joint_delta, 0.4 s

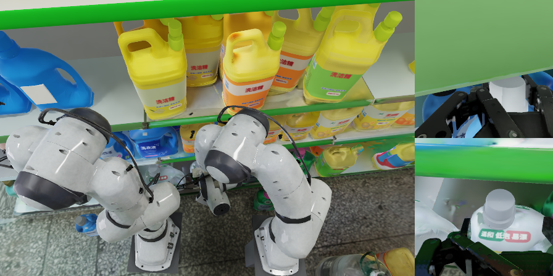R joints 59 37 -1 -145 -140 127 2, 318 69 -70, 75 23 -62, 28 -96 -2, 88. L joints 30 2 43 -157 -96 92 -24, 359 525 256, 98 -20 -1, -20 -98 -1, 44. Camera -183 47 1138, 49 1 -87, 3 -100 1

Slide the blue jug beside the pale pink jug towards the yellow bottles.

R500500500500500500500499 L495468496474496511503460
